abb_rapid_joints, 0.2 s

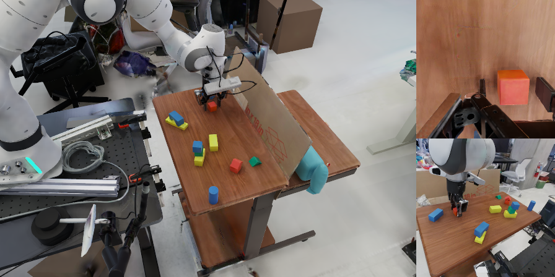R joints 8 49 7 -99 -9 147 -76, 632 163 15, 0 0 -100, -99 -10 0, 60. Camera 346 -739 837, 19 65 -73, 96 -29 -1
MoveAbsJ [7.6,48.8,7.0,-99.2,-8.9,147.1,-75.7], vmax, fine, tool0;
g_MoveTo 60.3;

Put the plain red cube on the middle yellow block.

MoveAbsJ [7.2,48.7,7.3,-99.2,-8.8,147.2,-76.5], vmax, fine, tool0;
g_MoveTo 19.8;
